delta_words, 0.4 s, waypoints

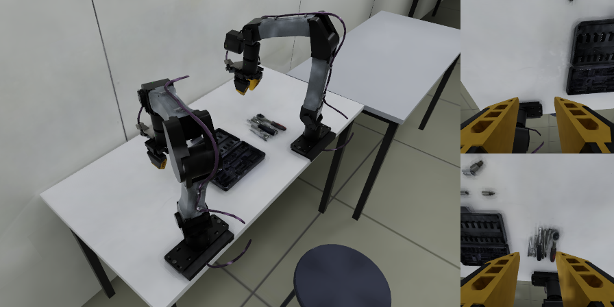R 66 701 1139, -7 100 -1, 64 6 76, 48. L -179 690 727, 0 100 4, 69 -3 72, 48. Camera 854, 0 67 74, 100 0 0

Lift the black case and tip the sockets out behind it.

R right 14 up 11 away 13 tipaway 3 cw 1 tipright 1 open 1 L left 11 up 3 tipaway 1 ccw 2 tipleft 3 open 1
